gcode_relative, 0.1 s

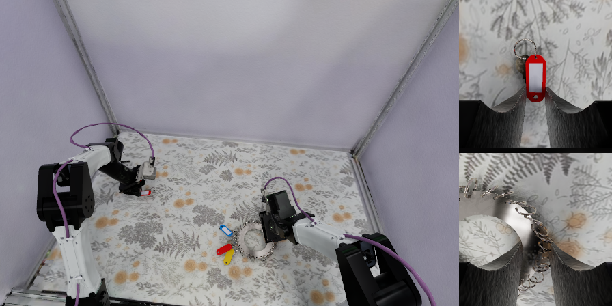R 292 -173 17, 43 15 -89, 32 -95 -1, 33. L 406 336 32, 11 -51 -85, -98 -21 -1, 22. Camera -87 -32 847, 67 4 -74, 9 -100 3

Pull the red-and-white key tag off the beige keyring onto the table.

T1 G91 G1 X-0.5 Y0.0 Z-2.5 A0.1 B0.6 C-0.5 S0.0
T2 G91 G1 X0.0 Y0.2 Z-0.5 A0.0 B0.0 C0.0 S0.0
